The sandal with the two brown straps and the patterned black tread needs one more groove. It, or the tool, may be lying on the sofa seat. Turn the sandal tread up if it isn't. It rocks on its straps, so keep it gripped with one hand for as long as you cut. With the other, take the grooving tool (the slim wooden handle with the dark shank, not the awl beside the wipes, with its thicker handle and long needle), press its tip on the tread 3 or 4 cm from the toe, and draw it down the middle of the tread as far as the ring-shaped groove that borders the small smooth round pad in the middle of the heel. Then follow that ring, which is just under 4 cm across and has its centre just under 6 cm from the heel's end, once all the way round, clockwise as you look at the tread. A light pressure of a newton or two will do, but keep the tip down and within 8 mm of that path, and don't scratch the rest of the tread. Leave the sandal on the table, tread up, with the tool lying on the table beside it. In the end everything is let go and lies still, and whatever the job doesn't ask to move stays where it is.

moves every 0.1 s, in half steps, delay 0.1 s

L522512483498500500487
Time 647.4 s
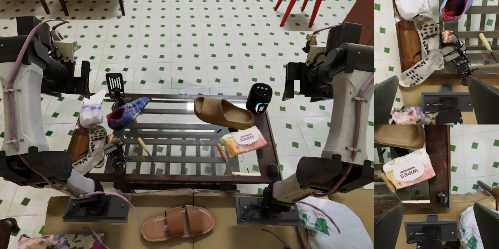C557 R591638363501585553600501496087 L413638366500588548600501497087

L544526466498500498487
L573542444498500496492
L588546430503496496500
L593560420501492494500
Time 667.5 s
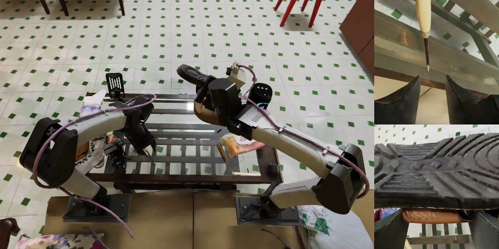C557 R522652381491533594588547492068 L466704346513599507581485557031

hold
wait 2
L505516489495500505500
L510530481489502511500
L511548478486500514500
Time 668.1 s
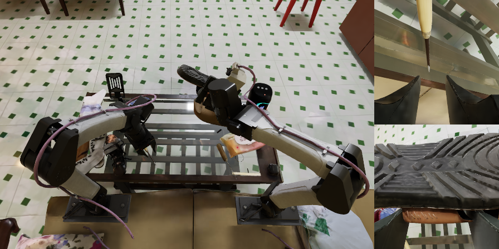C557 R522653381491533594588547492068 L466706345512599504581488557031

L512554480486500514500
L507552489490500513500
L499546494492502513500
L500536502497502508500
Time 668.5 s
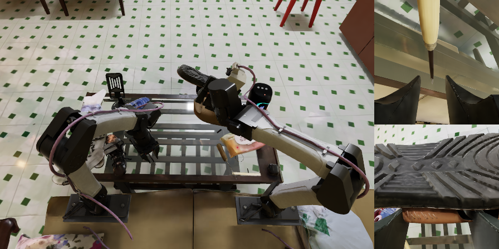C557 R522653381491533594588547492068 L468715342506600495582498557031

L503528508501502506500
L503520508503502506470
L503520506503502506471
L498520502501502508487
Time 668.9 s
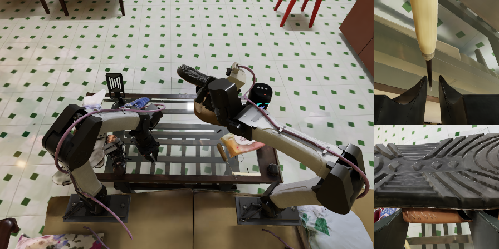C557 R522653381491534594588547492068 L469716342506600495582498557009

L496520501501502508500
L496520501501502508500
L496520501501502508500
L504474512504500503497
L509426521508500499497
L519404542520522481497
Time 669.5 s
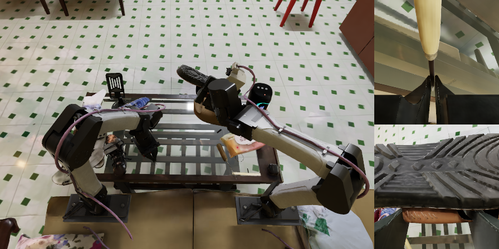C557 R521653381491534594588547492068 L468714341504600491582502557005

L533394566537546461497
L527406567546570454497
L520422558550584453497
L513436553555592459497
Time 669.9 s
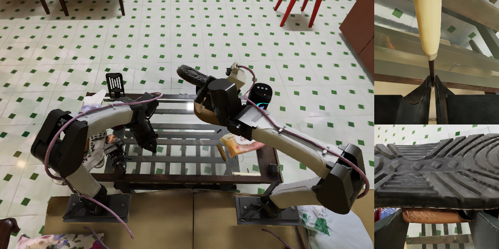C557 R521653381491534594588547492068 L471703351523597507591476535005

L506442546560596462497
R490514485 L499444542567596469497
R478530471498500500490 L497444543573594474497
R471548445496500497490 L498436549582592479497
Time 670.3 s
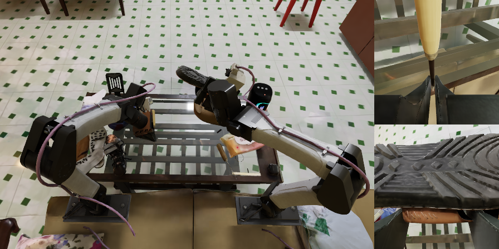C557 R519655378488534593589546494068 L472696361546586521589456486005

R471558431498504496490 L497430553587588485497
R479560416501504492490 L496430551588582491497
R489558411507506489490 L496430549588576495497
R493558416512504482490 L497436539580566498497
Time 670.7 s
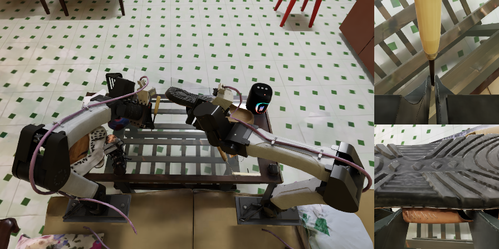C557 R511666362484537591591541500068 L471687371562570534571467438005

R492560422517502478490 L496440533575558501497
R481572444521500473490 L499452524563546502497
R469584462522500469490 L499462520555538501497
R462606489518502465490 L501472508538528501497
